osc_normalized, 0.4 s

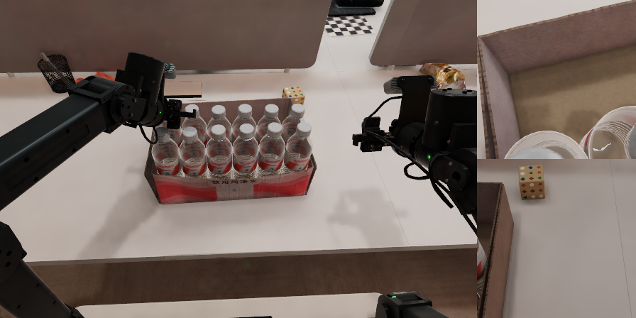R 305 -290 292, 86 4 -50, 5 -100 -1, 55. L 431 143 217, 69 -10 -71, -15 -99 -1, 32. Camera -119 8 714, 64 -4 -77, -5 -100 1

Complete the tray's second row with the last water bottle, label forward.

[0.000, 0.000, 0.000, 0.000, 0.000, 0.000, -0.27, 0.004, -0.002, 0.015, -0.006, -0.008, 0.000, -0.14]
